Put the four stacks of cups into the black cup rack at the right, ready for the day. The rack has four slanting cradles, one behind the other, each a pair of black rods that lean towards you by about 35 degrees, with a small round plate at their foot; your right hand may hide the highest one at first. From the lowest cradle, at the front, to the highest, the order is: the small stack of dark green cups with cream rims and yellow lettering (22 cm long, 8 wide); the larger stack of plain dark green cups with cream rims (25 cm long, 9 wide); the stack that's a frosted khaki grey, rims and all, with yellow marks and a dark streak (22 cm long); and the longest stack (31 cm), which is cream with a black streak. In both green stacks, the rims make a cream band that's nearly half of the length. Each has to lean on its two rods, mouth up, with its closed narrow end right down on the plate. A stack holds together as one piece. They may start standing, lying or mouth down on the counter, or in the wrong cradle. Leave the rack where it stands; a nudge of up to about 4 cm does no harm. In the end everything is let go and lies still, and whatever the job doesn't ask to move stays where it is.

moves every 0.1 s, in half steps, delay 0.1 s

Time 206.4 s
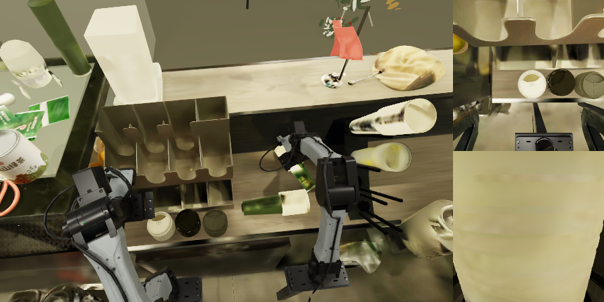C555 R562736395507596526588482544079 L430664316493586550599502511098

R502400519520534504490
R495384542536560512490
R489374558549582517490
R482386552550598523490
R474402540545606528490
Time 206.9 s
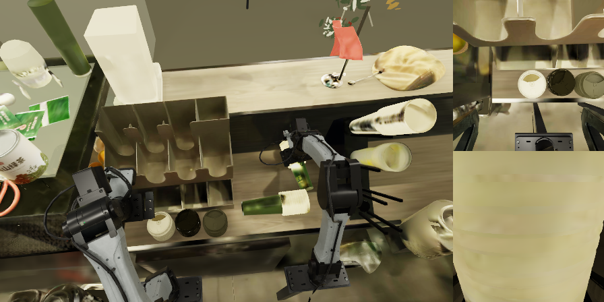C555 R564729396510595529598485516079 L430664316493586550599502511098

R465418520538610531490
R465424509535614533490
R464430494529616531490
R463432486525618530490
R458440480522618529490
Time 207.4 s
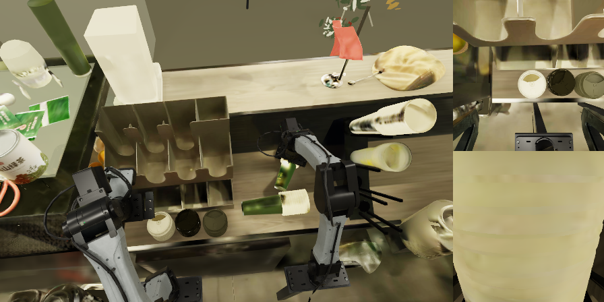C555 R560726394518595527587497451079 L430664316493586550599502511098

R452448476520618528490
R449466464511614524490
R444482459504612523490
R448504462498596516490
R450524463494578511490
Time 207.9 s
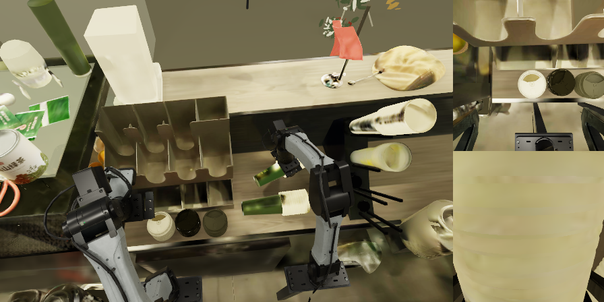C555 R554724381522597508531501405079 L430664316493586550599502511098

R460540481496550506490
R469548494500528504490
R478544499502514504490
R484540498501506502490
R484522498
